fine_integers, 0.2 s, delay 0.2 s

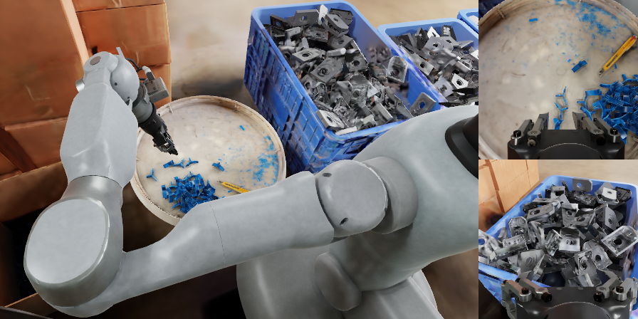R 296 -447 204, 72 33 -61, 40 -92 -2, 97. L 368 393 98, 5 -36 -93, -99 -12 0, 36. Camera -125 468 811, 48 -28 -83, -31 -94 14
29645,-44678,20398,-25999,-5346,-12728,9660,36812,39348,9777,21471,-18977,4123,3604

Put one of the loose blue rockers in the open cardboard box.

29645,-44678,20398,-25999,-5346,-12728,9660,36774,38166,9103,21306,-19043,4092,3610
